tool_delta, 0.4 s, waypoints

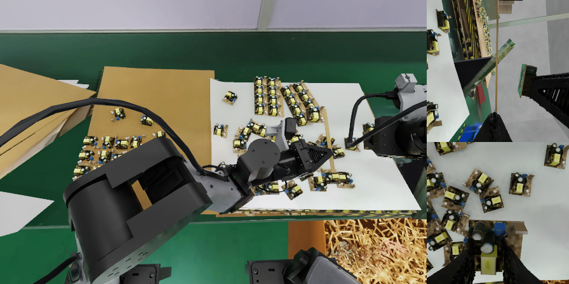R 337 369 209, 10 91 40, 99 -6 -11, 23. L 257 415 207, 96 -3 26, 2 -99 -16, 1. Camera 523, 1 87 49, 100 -1 0

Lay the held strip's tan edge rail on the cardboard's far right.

R478575556499474492477 L503503500499502500499
